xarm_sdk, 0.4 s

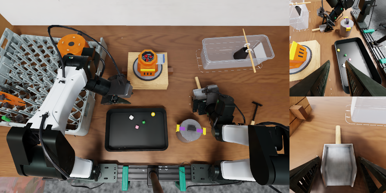R 334 -234 14, 77 14 -62, 17 -98 0, 89. L 271 100 181, -13 -75 -65, -98 19 -1, 34. Camera 64 35 789, 33 1 -94, 1 -100 0
right.set_servo_cartesian([334.4, -234.1, 14.3, 179.9, -51.4, 10.1])
right.set_gripper_position(844)
left.set_servo_cartesian([270.9, 99.7, 181.2, -179.1, -49.3, -101.4])
left.set_gripper_position(325)

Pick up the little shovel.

right.set_servo_cartesian([334.4, -234.1, 14.3, 179.9, -51.5, 10.1])
right.set_gripper_position(849)
left.set_servo_cartesian([270.5, 96.7, 178.9, -179.9, -48.8, -102.2])
left.set_gripper_position(323)
